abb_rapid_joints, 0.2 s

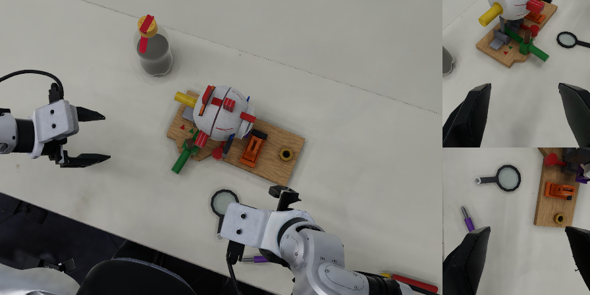R joints -72 -74 35 -57 62 78 32, 209 -85 151, 28 36 -89, 95 5 31, 64. L joints -22 110 -47 -10 -74 -13 -47, 245 194 130, 38 -73 -57, -88 -47 2, 59. Camera 84 -55 941, 24 8 -97, 31 -95 0
T_ROB_R: MoveAbsJ [-71.6,-74.4,35.1,-56.7,61.8,78.1,32.1], vmax, fine, tool0;
T_ROB_R: g_MoveTo 64.1;
T_ROB_L: MoveAbsJ [-22.4,110.2,-47.1,-10.2,-74.1,-13.3,-46.9], vmax, fine, tool0;
T_ROB_L: g_MoveTo 58.6;

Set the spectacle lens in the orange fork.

T_ROB_R: MoveAbsJ [-86.4,-59.8,46.0,-53.5,68.2,91.1,28.4], vmax, fine, tool0;
T_ROB_R: g_MoveTo 64.5;
T_ROB_L: MoveAbsJ [-22.0,111.1,-47.2,-9.4,-74.5,-13.8,-47.1], vmax, fine, tool0;
T_ROB_L: g_MoveTo 59.8;
